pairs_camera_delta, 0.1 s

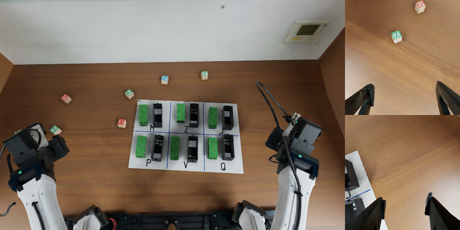R 381 79 755, 29 -16 94, 87 45 -20, 48. L -413 107 743, -32 -14 94, 85 -48 22, 69. Camera 899, 0 -45 -89

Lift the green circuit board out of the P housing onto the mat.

R: position x=+8 y=-5 z=+3 rotation rx=-0.5 ry=+0.4 rz=-2.4 grip=+1 | L: position x=-4 y=-2 z=-7 rotation rx=+0.0 ry=-1.9 rz=+0.4 grip=+1
